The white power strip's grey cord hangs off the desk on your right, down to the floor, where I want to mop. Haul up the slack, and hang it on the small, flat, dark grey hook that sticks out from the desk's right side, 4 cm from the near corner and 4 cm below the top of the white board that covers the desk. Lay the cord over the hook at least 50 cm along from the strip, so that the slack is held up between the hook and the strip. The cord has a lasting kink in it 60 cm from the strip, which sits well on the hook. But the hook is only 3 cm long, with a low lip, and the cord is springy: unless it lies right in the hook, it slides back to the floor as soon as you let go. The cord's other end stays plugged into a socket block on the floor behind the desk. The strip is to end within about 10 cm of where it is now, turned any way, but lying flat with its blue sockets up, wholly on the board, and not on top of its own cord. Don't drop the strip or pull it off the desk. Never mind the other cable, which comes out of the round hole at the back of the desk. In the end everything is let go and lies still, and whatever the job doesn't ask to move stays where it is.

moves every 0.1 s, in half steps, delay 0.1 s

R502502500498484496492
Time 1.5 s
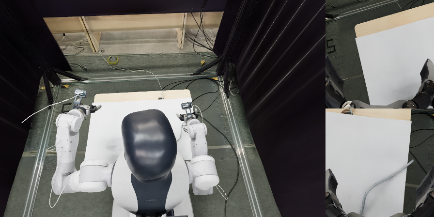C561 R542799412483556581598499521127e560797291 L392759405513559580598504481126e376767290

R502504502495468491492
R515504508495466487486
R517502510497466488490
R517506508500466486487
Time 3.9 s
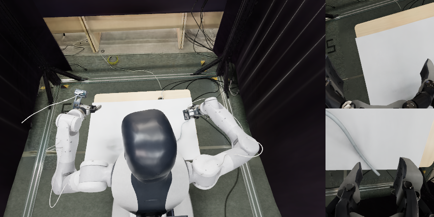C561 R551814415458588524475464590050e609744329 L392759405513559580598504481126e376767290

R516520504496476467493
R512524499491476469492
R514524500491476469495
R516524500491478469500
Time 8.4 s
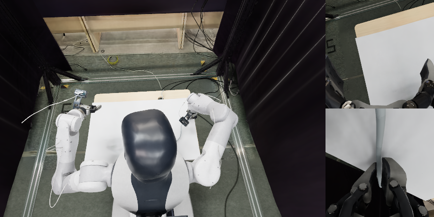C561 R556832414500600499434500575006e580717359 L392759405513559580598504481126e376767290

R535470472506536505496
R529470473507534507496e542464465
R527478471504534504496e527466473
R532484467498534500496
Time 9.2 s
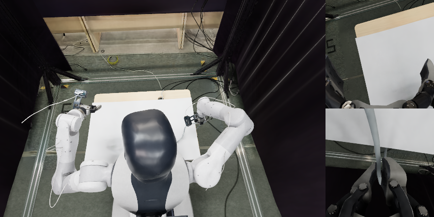C561 R568827402497600499481500598006e593710349 L392759405513559580598504481126e376767290

R526502465492534501496e505484491
R524502465492536501496e505486491
R528502465490536499496
R526504465490534499496
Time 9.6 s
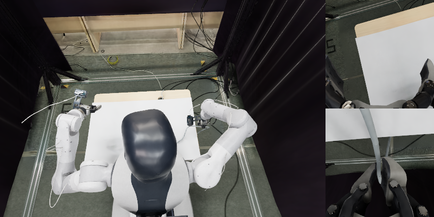C561 R573827394495600493507507599006e595708346 L392759405513559580598504481126e376767290

R526504467492534499496
R522504464492536501496
R522504464492536501496
R520504466492536499496
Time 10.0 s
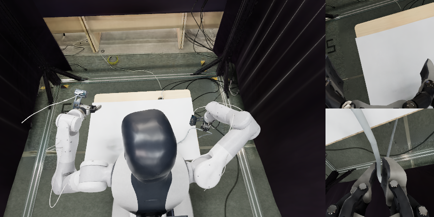C561 R578828387492599488533514593006e598708343 L392759405513559580598504481126e376767290

R520504466492536501496
R518506466492536503496
R518508464491536505496
R516508462493534509496e539520456
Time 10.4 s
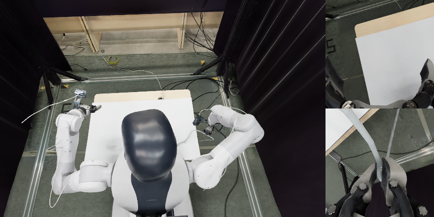C561 R581829379487598484556520581006e602709339 L392759405513559580598504481126e376767290

R516508462493536509496e542522450
R510508463495536511496
R510508465495536511496
R510510463493536509496
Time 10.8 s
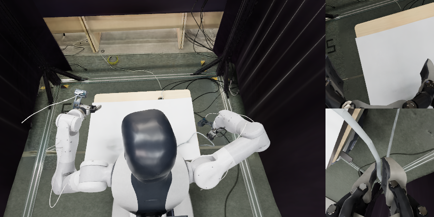C561 R584831372476596484572529563006e609712330 L392759405513559580598504481126e376767290

R508510465493536509496
R506508464495536509496
R508510467495536509496
R506508468493536511496
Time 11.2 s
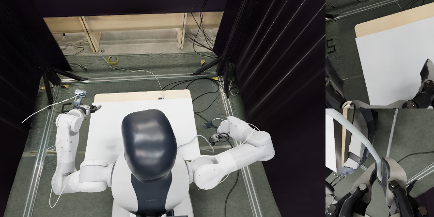C561 R586833364465593487584537541006e614716321 L392759405513559580598504481126e376767290

R503508470493536511496e518522450
R505510472495536509496e513514459
R497512475491530507496
R497512477489524505496
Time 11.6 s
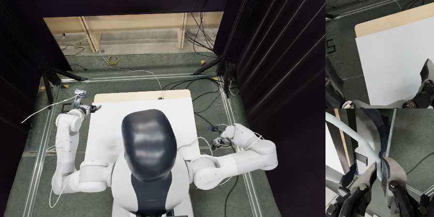C561 R586836358456589492588545516006e618719312 L392759405513559580598504481126e376767290

R494510483491518505496
R499508488494512503496
R497506492494512501496
R497506492494514501496
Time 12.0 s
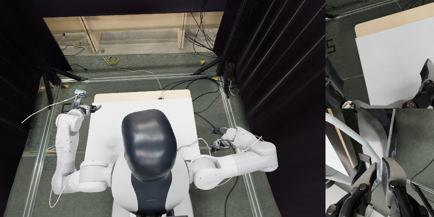C561 R585837355452587492587548503006e618720311 L392759405513559580598504481126e376767290

R493508489494514503496
R493508491494514503496
R493508491494512503496
R499504494496506502496
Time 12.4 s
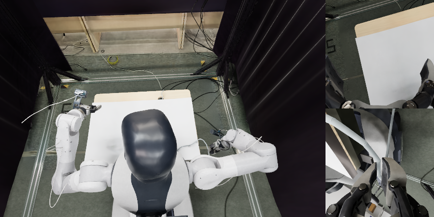C561 R584839353449586493586550492006e618721310 L392759405513559580598504481126e376767290

hold
hold
hold
R481500504
R463498506
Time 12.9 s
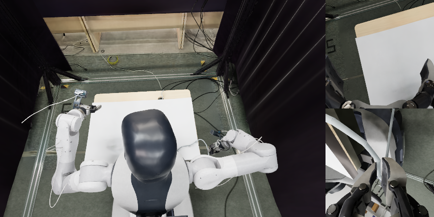C561 R583839352449586493586550490006e618722310 L392759405513559580598504481126e376767290

R451496508
R457498509
R465498506
R475502509
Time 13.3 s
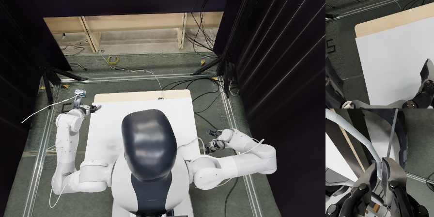C561 R576839353449586492586550490006e619725309 L392759405513559580598504481126e376767290

R483508512
R486508513
R490506513e496496522
R495508509e493478542
